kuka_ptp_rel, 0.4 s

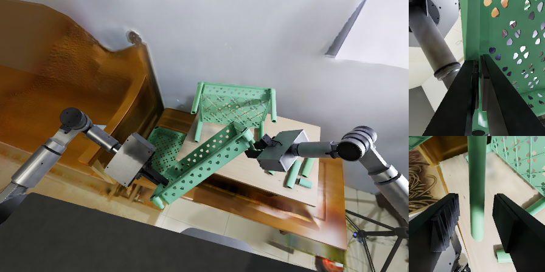R joints 132 -76 -111 -89 50 66 -13, 497 -60 402, 29 61 -74, 88 -48 -6, 39. L joints 81 94 -96 -103 -74 93 -66, 302 201 423, -25 -86 -44, 71 -47 52, 3. Base. Head 14 57. Camera 129 14 1003, 53 15 -83, 24 -97 -2

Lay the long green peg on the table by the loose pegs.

R: PTP_REL {A1 0.29, A2 -0.79, A3 -0.56, A4 1.68, A5 -0.42, A6 -1.22, A7 -0.59}
R: GRIP(29.8)
L: GRIP(0.0)
